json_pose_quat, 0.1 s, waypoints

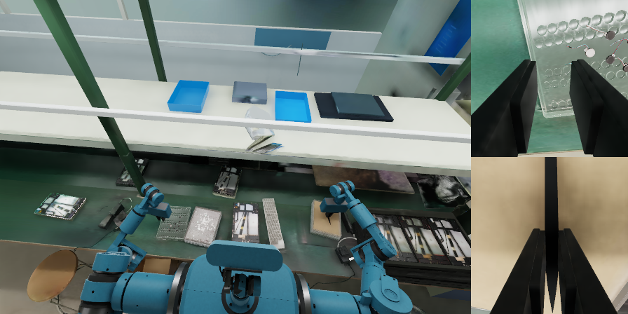R 555 -507 75, 0 1 -100, 10 -100 0, 7. L 434 464 86, 0 0 -100, -13 -99 0, 20. Camera -111 16 1252, 67 4 -74, 8 -100 2
{"right": {"position": [0.555, -0.507, 0.075], "rotation": [0.002, -0.999, -0.049, -0.003], "gripper": 0.007}, "left": {"position": [0.434, 0.464, 0.086], "rotation": [0.002, -0.998, 0.066, 0.001], "gripper": 0.020}}

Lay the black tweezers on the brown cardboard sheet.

{"right": {"position": [0.555, -0.506, 0.065], "rotation": [0.000, -0.999, -0.050, 0.000], "gripper": 0.005}, "left": {"position": [0.435, 0.462, 0.084], "rotation": [0.003, -0.998, 0.064, 0.002]}}
